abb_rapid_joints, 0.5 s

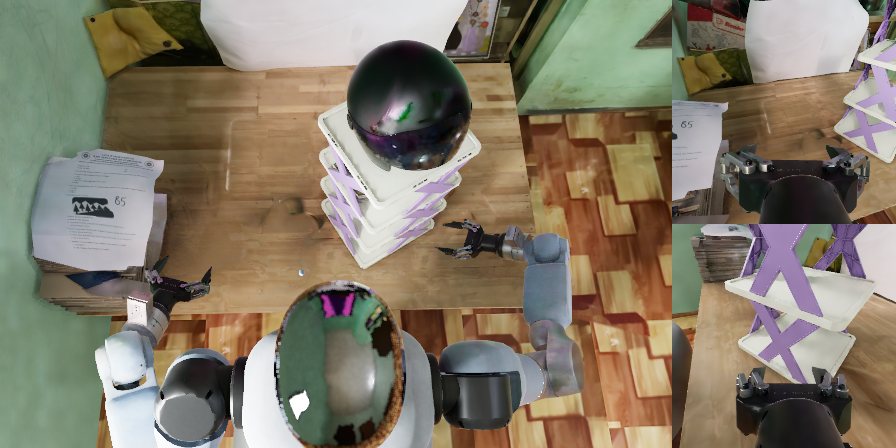R joints -53 51 24 53 10 22 -74, 417 -318 113, 32 78 -53, 93 -37 1, 72. L joints 112 -78 -72 -136 -17 34 39, 297 329 341, 78 -21 -59, -27 -96 -1, 103. Camera -10 11 1493, 32 -2 -95, -2 -100 1
T_ROB_R: MoveAbsJ [-53.2,50.8,24.3,52.9,10.4,21.9,-74.1], vmax, fine, tool0;
T_ROB_R: g_MoveTo 72.3;
T_ROB_L: MoveAbsJ [111.8,-77.8,-71.7,-136.3,-17.2,33.5,39.0], vmax, fine, tool0;
T_ROB_L: g_MoveTo 103.4;

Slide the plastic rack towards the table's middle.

T_ROB_R: MoveAbsJ [-46.8,50.8,17.8,45.7,12.2,26.1,-76.3], vmax, fine, tool0;
T_ROB_R: g_MoveTo 72.0;
